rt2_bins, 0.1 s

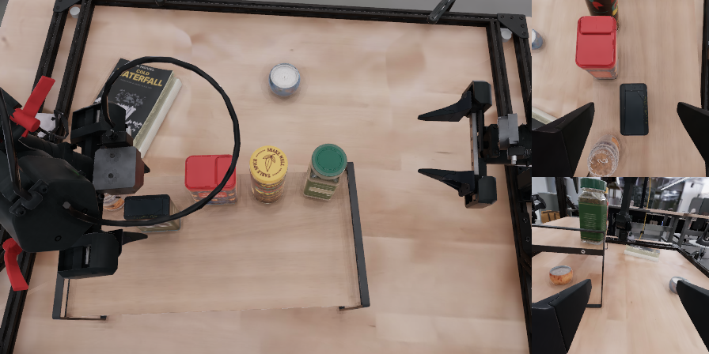R 6 -213 159, 2 99 -13, 99 0 12, 80. L -139 180 256, 6 -44 -90, -99 -12 -1, 79. Camera -270 23 751, 33 1 -94, 6 -100 1

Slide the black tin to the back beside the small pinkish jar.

0 128 128 128 128 128 128 0 128 128 122 128 128 129 85
